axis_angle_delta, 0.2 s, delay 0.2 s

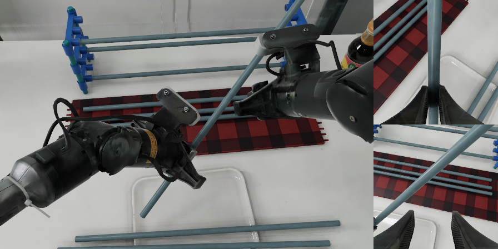R 332 -133 295, 59 20 -78, 27 -96 -4, 42. L 290 -3 188, 36 -51 -78, -76 -64 7, 12. Camera 11 12 717, 54 -3 -84, -3 -100 1

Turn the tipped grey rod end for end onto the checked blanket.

right position: -1.1 4.8 0.7; rotation: 0.76 0.10 -0.64 28.7; gripper: 4.2
left position: -5.4 0.1 0.3; rotation: -0.53 0.62 0.58 18.9; gripper: 0.0
